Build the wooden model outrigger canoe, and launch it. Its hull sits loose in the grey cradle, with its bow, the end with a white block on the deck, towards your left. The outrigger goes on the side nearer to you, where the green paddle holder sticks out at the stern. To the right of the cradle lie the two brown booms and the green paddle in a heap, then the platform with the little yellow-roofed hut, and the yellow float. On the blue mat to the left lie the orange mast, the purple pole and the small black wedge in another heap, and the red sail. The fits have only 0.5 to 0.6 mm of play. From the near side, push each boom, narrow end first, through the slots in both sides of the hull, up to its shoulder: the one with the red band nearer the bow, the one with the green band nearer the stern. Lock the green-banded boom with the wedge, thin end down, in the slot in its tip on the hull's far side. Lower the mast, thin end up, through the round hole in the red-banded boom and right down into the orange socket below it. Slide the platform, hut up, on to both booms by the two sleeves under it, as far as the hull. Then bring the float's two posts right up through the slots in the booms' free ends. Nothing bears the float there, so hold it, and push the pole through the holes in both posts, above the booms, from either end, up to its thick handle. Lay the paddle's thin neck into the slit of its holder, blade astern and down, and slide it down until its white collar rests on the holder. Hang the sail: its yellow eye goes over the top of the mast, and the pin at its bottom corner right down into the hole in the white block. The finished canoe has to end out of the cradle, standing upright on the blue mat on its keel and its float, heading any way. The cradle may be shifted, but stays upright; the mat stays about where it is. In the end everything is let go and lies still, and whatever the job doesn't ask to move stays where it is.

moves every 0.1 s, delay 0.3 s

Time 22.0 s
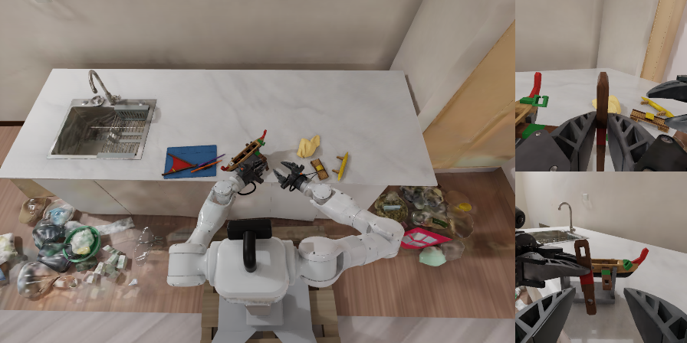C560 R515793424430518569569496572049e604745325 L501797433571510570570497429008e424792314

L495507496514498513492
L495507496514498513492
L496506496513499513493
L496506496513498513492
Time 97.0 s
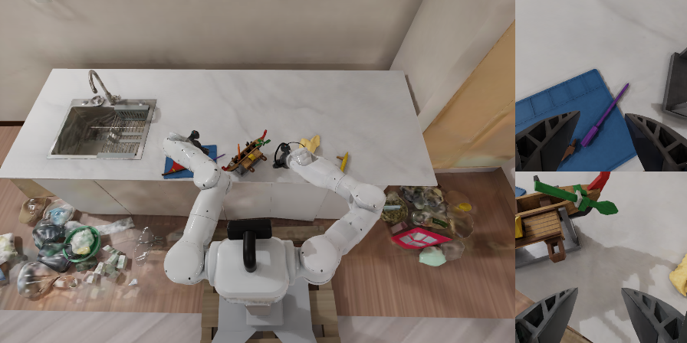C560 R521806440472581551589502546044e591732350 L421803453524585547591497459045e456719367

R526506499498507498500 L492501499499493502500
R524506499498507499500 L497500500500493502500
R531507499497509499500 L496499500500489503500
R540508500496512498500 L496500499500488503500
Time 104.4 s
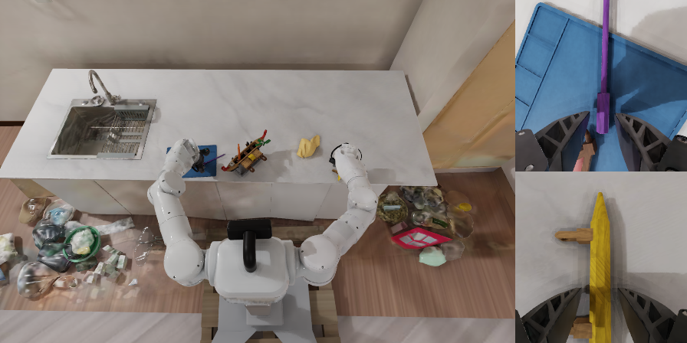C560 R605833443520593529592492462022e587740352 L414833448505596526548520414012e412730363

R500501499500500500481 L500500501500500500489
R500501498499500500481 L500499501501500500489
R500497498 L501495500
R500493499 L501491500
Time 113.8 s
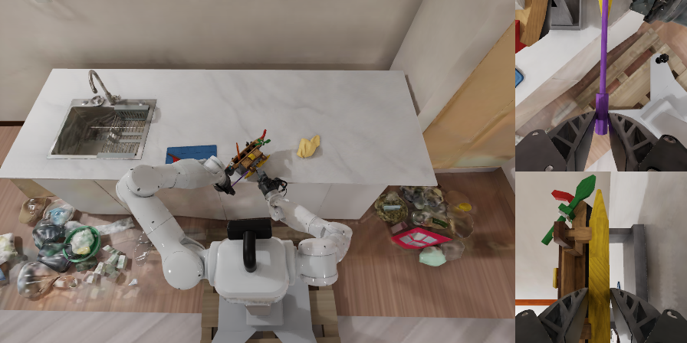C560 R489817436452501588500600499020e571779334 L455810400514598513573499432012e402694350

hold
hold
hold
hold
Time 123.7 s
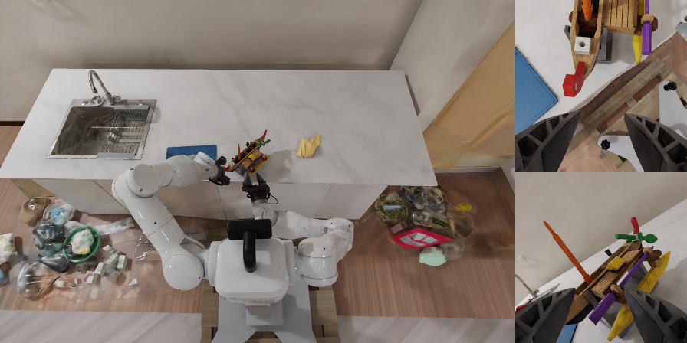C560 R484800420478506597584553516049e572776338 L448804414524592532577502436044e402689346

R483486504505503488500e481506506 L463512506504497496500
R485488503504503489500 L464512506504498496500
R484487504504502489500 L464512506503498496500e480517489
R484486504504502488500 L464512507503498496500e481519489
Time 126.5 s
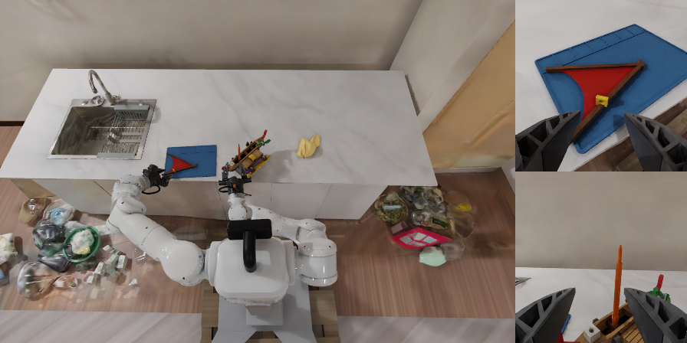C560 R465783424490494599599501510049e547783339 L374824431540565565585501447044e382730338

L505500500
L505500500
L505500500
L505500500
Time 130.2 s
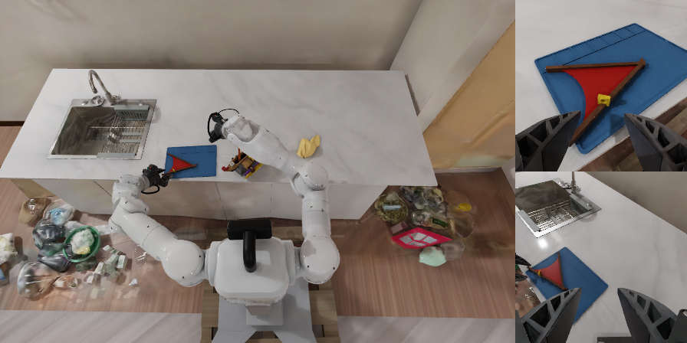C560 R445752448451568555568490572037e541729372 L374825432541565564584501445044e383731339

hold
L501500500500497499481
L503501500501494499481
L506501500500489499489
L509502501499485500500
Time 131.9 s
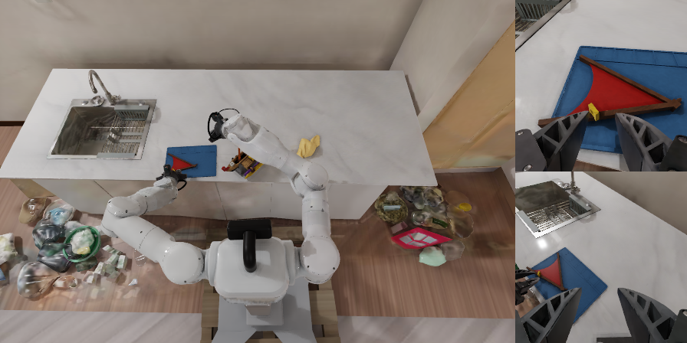C560 R445751448452568555569490572037e541729372 L383826435484564575598501520026e381724337

L515504509499483499500e518514520
L512503515500483499500e522517521
L512503520500482500500
L511503522500482500500
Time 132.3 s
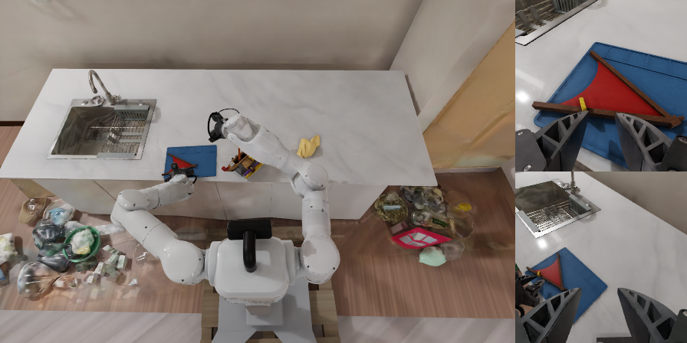C560 R445751448452568555569490572037e541729372 L387827437464564568589501546026e388727345

L510502524500482500500
L508504523500482500500
L504507521500487500500
L497510517500491500500
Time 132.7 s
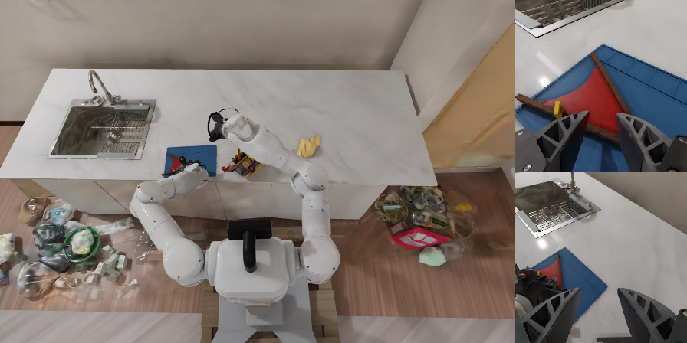C560 R445751448452568555569490572037e541729372 L391827446448564556573501568026e400733355

L490511510500494501500
L490512508
L492510503
L495506501
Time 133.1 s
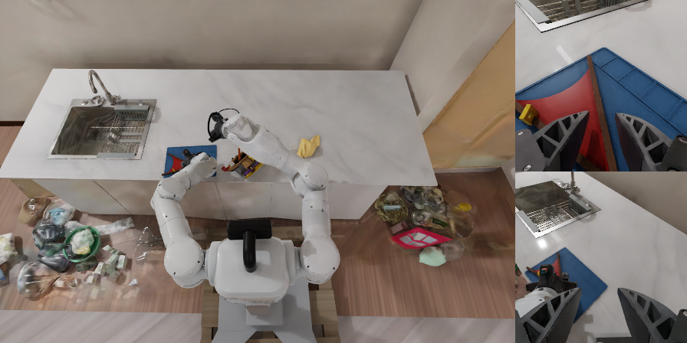C560 R445751448452568555569490572037e541729372 L391830454440564549563500577026e412740361

L499503500500500499474
L500503498499500499474
L500503498499500500487
L501503498499500500493
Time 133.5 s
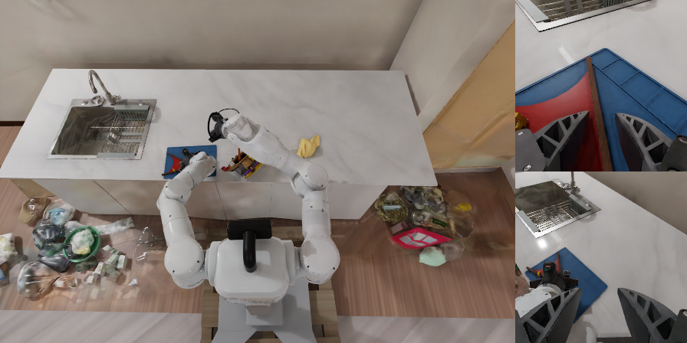C560 R445751448452568555569490572037e541729372 L389832455440563549563500578013e415743361

L501503498499500500493
L501503498499500500493
L501499498
L501494498
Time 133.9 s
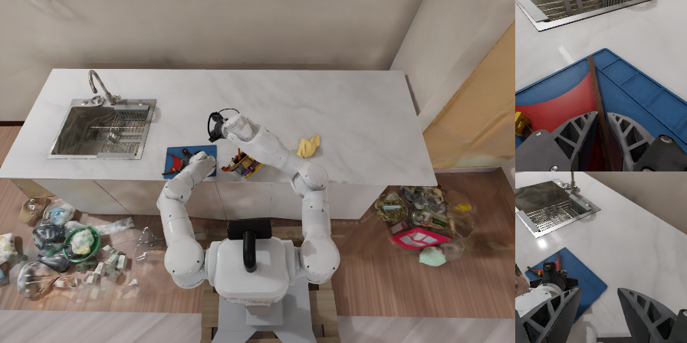C560 R445751448452568555569490572036e541729372 L389832455440564548563500578008e414743361

L505482498500502502493e485489497
L508471500501504504493e482483497
L521467499503508506494
L530464498503512510494
L535465495502513512494
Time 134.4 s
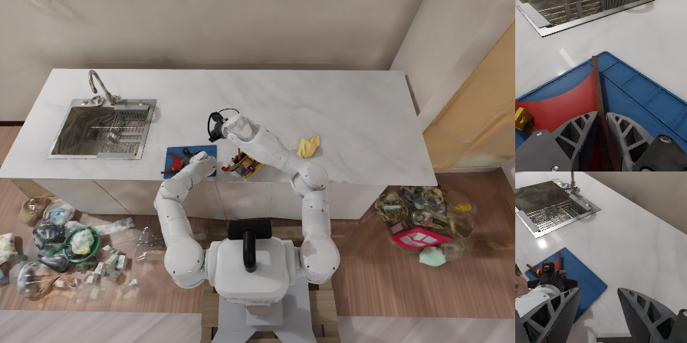C560 R445751448452568555569490572036e541729372 L390827454439562549565503576007e411740361

L535464496503513513494
L536464496503514513494
L538464496503515513494
L537464496503514513494e504482502
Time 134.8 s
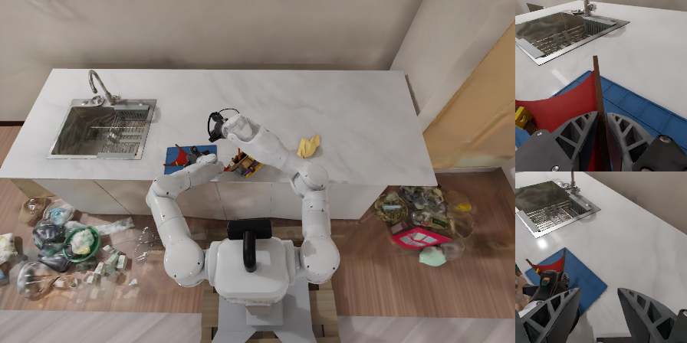C560 R445751448452568555569490572036e541729372 L403813452439550561575513564007e409731361

L536465496503514513494e505483502
L532471497503514513494
L529473499503514514494
L523479500503514514494
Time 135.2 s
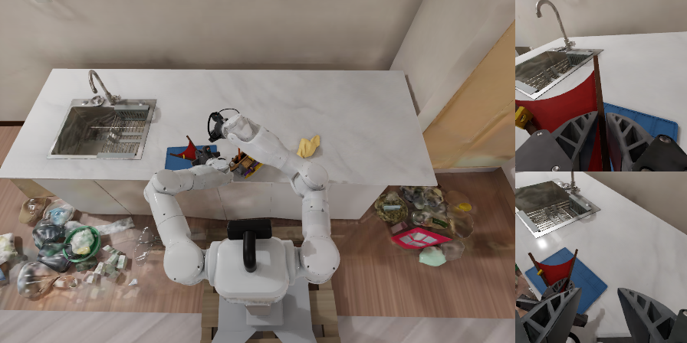C560 R445751448452568555569490572036e541729372 L418799451445537575583526549007e411723362

L520481502503514513494
L516484502503513513494
L517483503503513514494
L517484502503513514494e512484502
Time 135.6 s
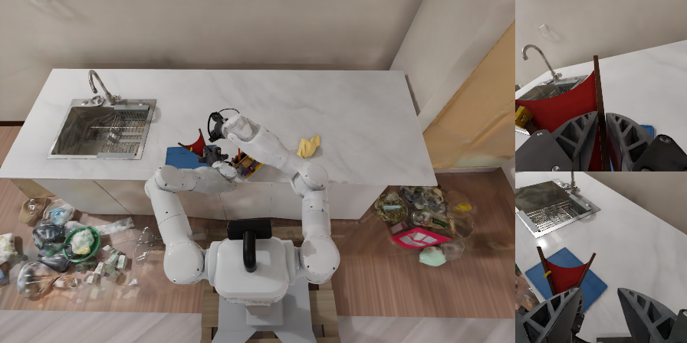C560 R445751448452568555569490572036e541729372 L428791451456525586585541532007e414718363

L518483502503514514494e511483501
L518482503503514514494
L517483502503513513494
L518483502503514513494
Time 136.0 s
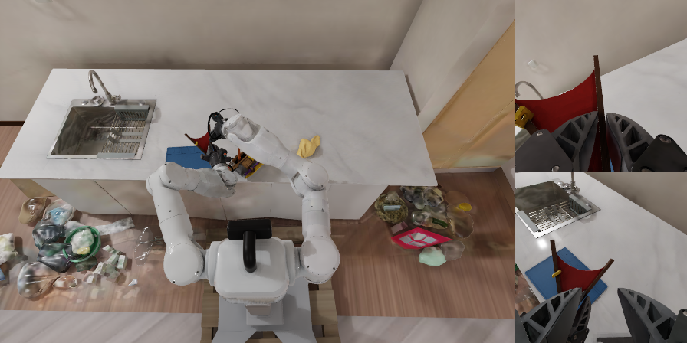C560 R445751448452568555569490572036e541729372 L436785452470514594580557517007e417713364

L518483502503514514494
L517483502503513513494
L517484502503513513494
L511487502503509510494
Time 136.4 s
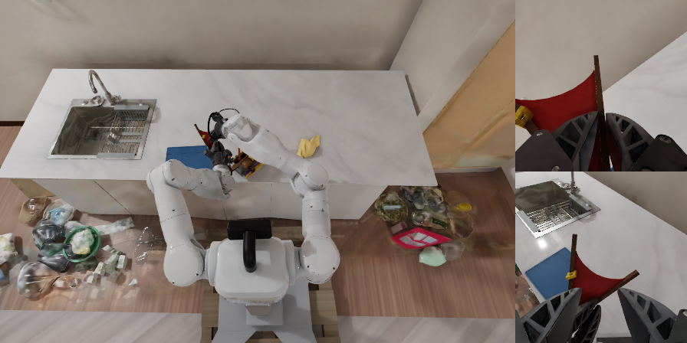C560 R445751448452568555569490572036e541729372 L444779453487507599570571504007e420707364

L507491502502506506494
L504494501501503503494
L501496501
L501497501
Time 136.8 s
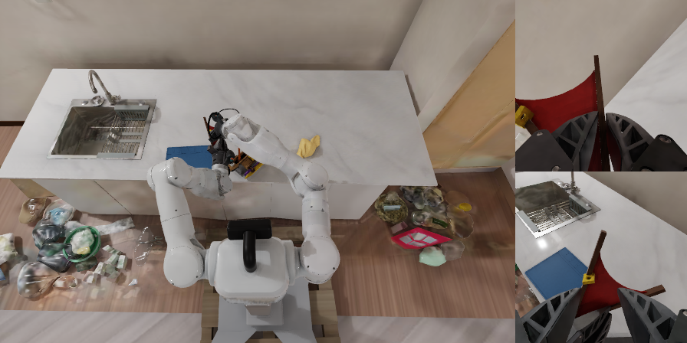C560 R445751448452568555569490572036e541729372 L449775453500504600560580497007e422703363

L500497501
L500497501
L500497501
L500498501
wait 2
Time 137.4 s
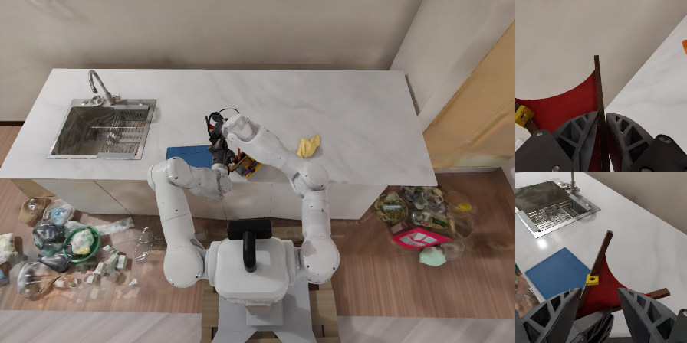C560 R445751448452568555569490572036e541729372 L449775453501504600559581497007e422703363

R497504500502499498500
R494508500503498496500
R489512500504497495500
R488513501505497495500e493485501
R489513504503499497500e493482501
R494509508502500497500
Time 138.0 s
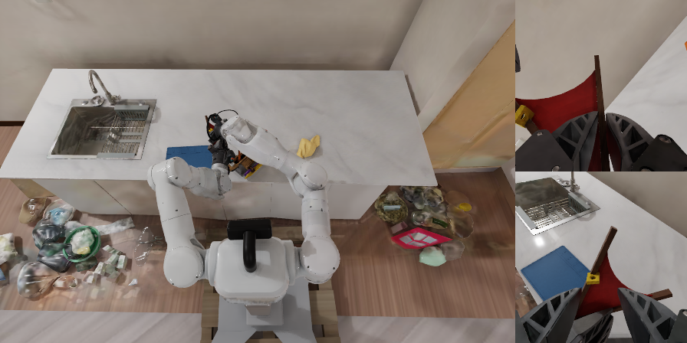C560 R444754449453567557567484573036e540727372 L449774453501503600559581497007e422702363

R495506507
R495504503
R497502501500500500464e498492500
R498500500500499500464e500492500
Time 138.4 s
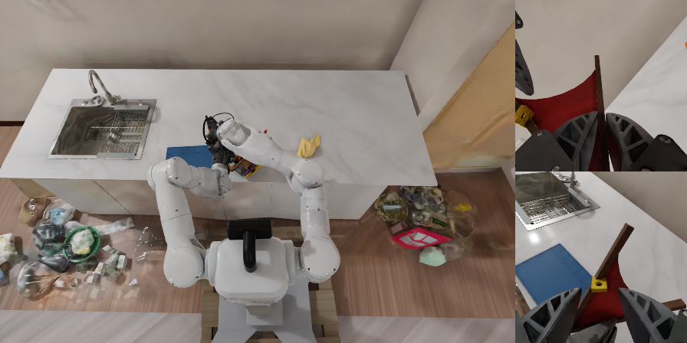C560 R441759451455567559565480573036e537723372 L449774453501503600559581497007e422702363

R500498501501500499478
R499499499500500500485
R499500499500500500485
R499500499500499500485
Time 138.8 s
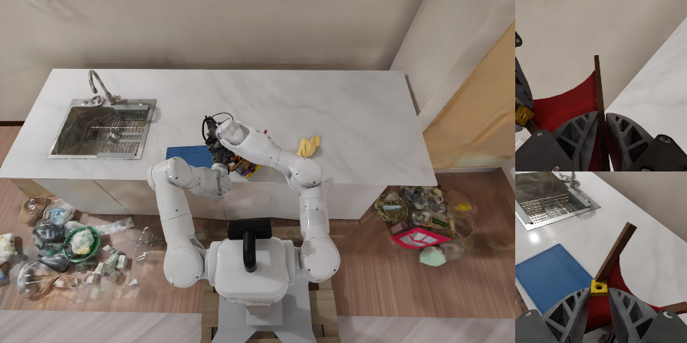C560 R440759452455567558565481573016e536722372 L449774453501503600559581497007e422702363

L500501500499500500514
L500501500500500500513
L500500500500500500510
hold
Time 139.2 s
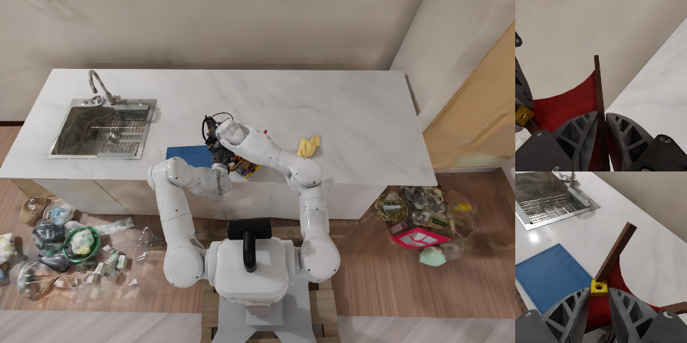C560 R440759452455567558565480573016e536722372 L449774453501504600559581497009e422702363

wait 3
L499499495
L499499490
L499500481500500499500
Re501489500 L500501474499500497500
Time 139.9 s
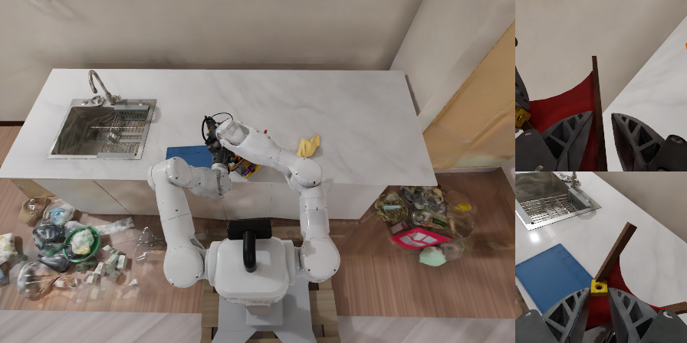C560 R440759451454567558565480574016e536721372 L449774453501504600559581497018e422702363

Re501486499 L503505475497500492531
R503498502 L505506478496500489531e481504495
R505501499501500503490 L507508481495500486519e478507495
R509505497501498505490 L507511483493499483500
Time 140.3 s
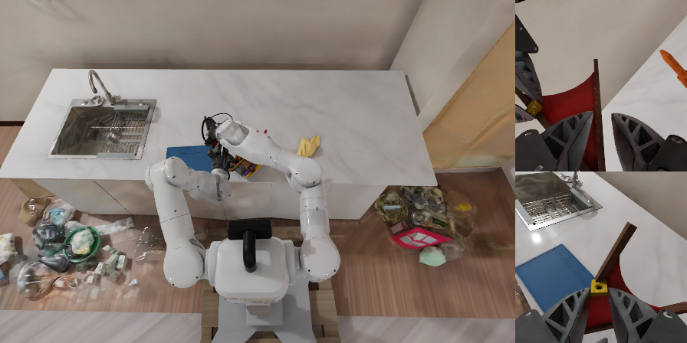C560 R440759451454567558565480574016e537720372 L450775444501505600563577495031e419701362

R521511494502496510490e542506498 L509512484493500482500
R529514490504495514490e556512494 L509511484493500482500
R537520489504494514490 L508512484493500483500
R536521487503493515490 L508511484493500483500
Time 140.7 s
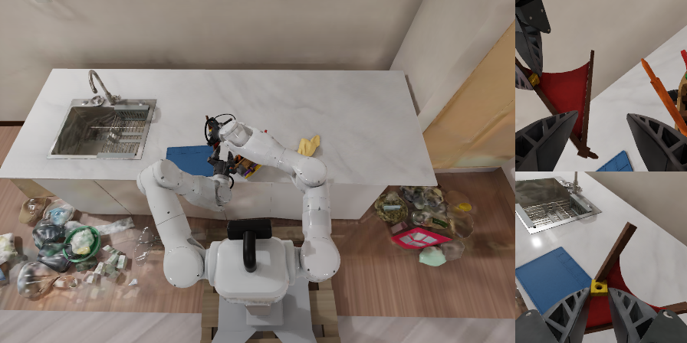C560 R442758450446561559564483575016e546722371 L453778437503512599579561491049e413703360

R524517492500497509490 L505508490496499490500e486510496
R525518492500497509490 L505507490496499490500e486512496
R523513488503494513490 L506509487495500487500
R526518492501497509490 L504508490496500490500
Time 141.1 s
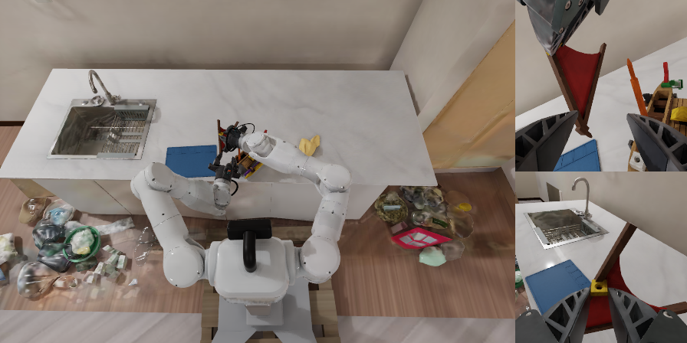C560 R455764448433547558561490579016e565728367 L456782432506519598590542487049e407706358

R520516492500498508490e519515487 L504507491496500491500
R516511491501496509490 L505507491496500490500
R518513493500497508490 L504507491496500491500
R515511495499498507490 L503506493497500493500
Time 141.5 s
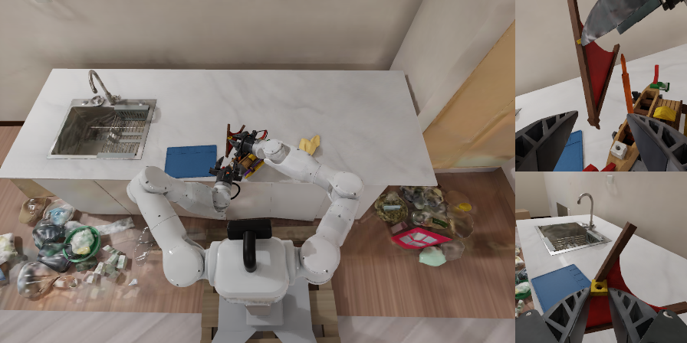C560 R462766445423533555556493583016e575734362 L458785428509523597595527485049e403709356

R510508496499499505490 L503505493497499493500
R508507497499499504490 L504506492497499492500
R505505496499499504490 L504505492497500493500e491509496
R506506497499499503490 L503505493497500494500e490509495
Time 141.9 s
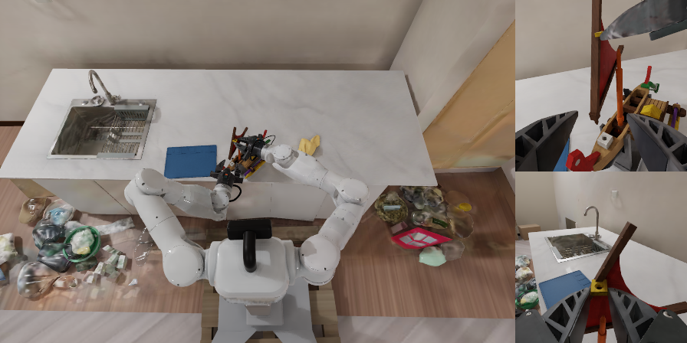C560 R468769443419525552553497584016e579738359 L460787425511526596598515485049e400712355

R504504497499499503490 L502504495498500495500
R502503499 L502504495498500495500
R500503499 L502504495498500494500
R500502499 L502503496499500496500
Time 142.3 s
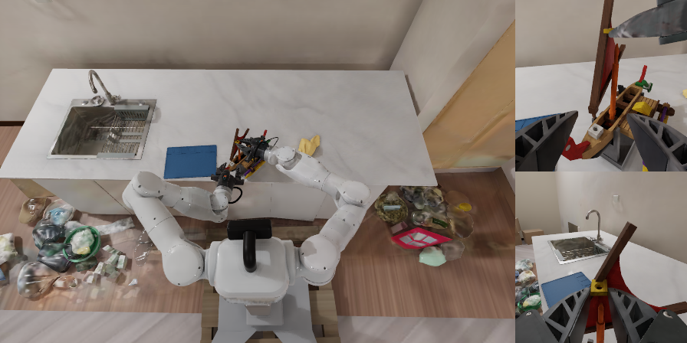C560 R470770442417522551552498585016e581739357 L461789423513528595599506484049e397714354

R499502498 L500502498
R499501498
hold
hold
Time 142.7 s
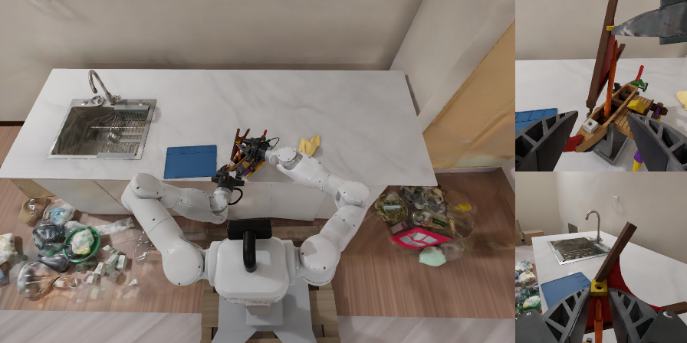C560 R470770442417521551552499585016e581739357 L462789422515528595599501484049e396715353

hold
hold
hold
hold
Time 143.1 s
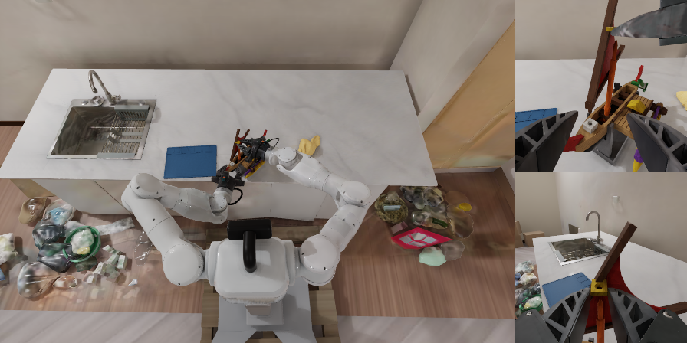C560 R470770442417521551552499585016e581739357 L462789422515528595599501484049e396715353

R501503500
R502505499501500501490
R502509499
R502511499
R501510500
R500508500
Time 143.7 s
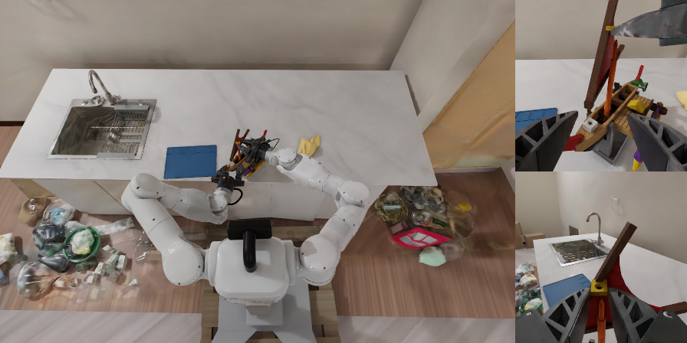C560 R470771442416520551552499585016e581739357 L462790422515528595599501484049e396716353

R499508500
R499509500
R499510500
R499508499
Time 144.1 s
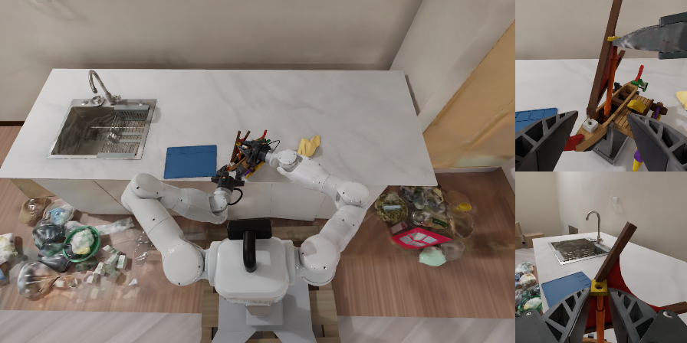C560 R471774442416520551552499585016e581740357 L462790422515528595599501484049e396716353

R499507500
R499508501
R500510501
R500508500
